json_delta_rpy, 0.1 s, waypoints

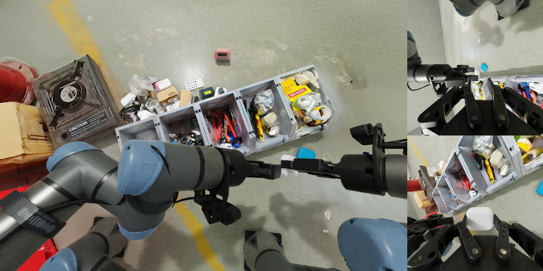R 337 -301 217, 0 57 -82, -13 -81 -57, 65. L 329 -222 265, -1 -82 -58, 1 58 -82, 43. Camera 348 -75 653, 13 4 -99, 7 -100 -4

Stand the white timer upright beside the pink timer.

{"right": {"rotation": {"roll": -3.0, "pitch": 14.8, "yaw": -22.2}, "grip": 0.29}, "left": {"position": {"x": 0.1, "y": -2.0, "z": 4.0}, "rotation": {"roll": -0.1, "pitch": 0.0, "yaw": 0.1}, "grip": 0.48}}
